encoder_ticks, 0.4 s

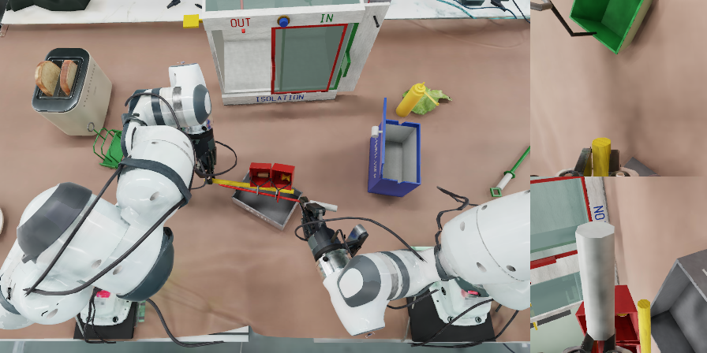R joints 31 7 65 -149 -96 108 -104, 171 -60 188, 88 31 -37, -42 14 -90, 6. L joints 75 -44 -105 -127 -58 89 -76, 271 214 109, -58 -8 -81, 81 -18 -56, 13. Camera -50 34 1037, 33 1 -94, -1 -100 -1
2396,2128,2782,348,960,3276,870,6,2896,1546,858,600,1385,3062,1186,13

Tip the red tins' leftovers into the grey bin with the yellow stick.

2467,2279,2713,368,885,3166,918,0,2996,1500,814,693,1420,3023,1200,0
